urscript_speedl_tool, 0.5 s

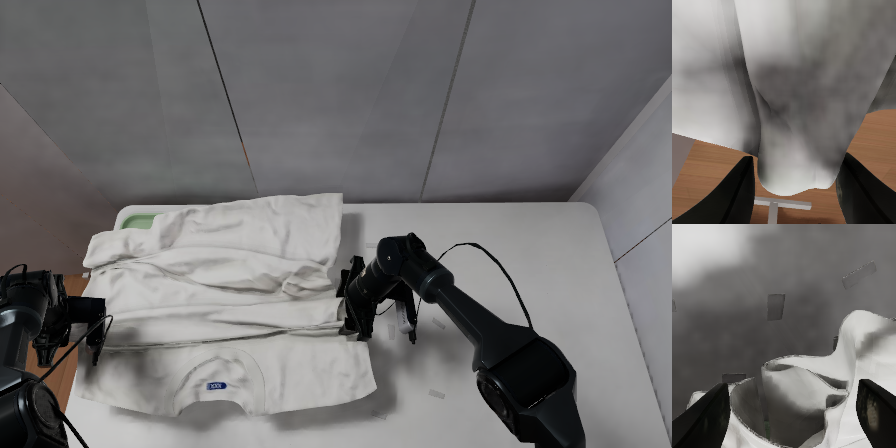R 1 857 265, -42 90 -15, 6 -14 -99, 72. L -538 846 232, -31 95 0, 14 4 -99, 45. Camera 970, -2 88 47, 100 2 0

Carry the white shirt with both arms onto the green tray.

speedl(in_tool([-0.108, -0.027, 0.050, 0.02, -0.20, 0.05]), a=5) # right
rq_move(83) # right
speedl(in_tool([-0.106, -0.069, 0.038, 0.01, -0.02, 0.05]), a=5) # left
rq_move(155) # left
